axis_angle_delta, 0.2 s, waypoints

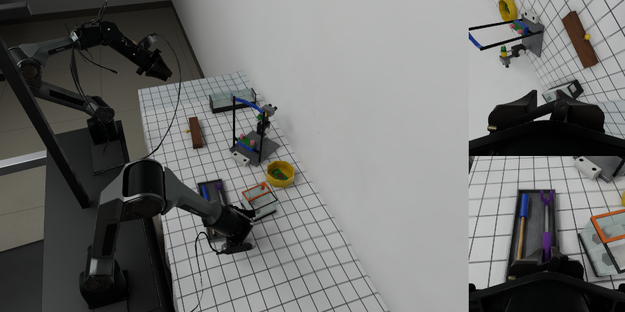R 328 -177 32, 4 67 -74, 100 -5 0, 13. L 246 289 244, 71 -21 -67, -51 50 -70, 24. Camera 199 -694 836, 20 67 -72, 96 -28 0

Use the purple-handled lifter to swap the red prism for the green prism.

right position: -0.3 0.0 -0.4; rotation: -0.82 0.44 -0.35 0.7; gripper: 0.0
left position: 0.0 0.0 0.0; rotation: -0.02 0.46 0.89 0.1; gripper: 2.4
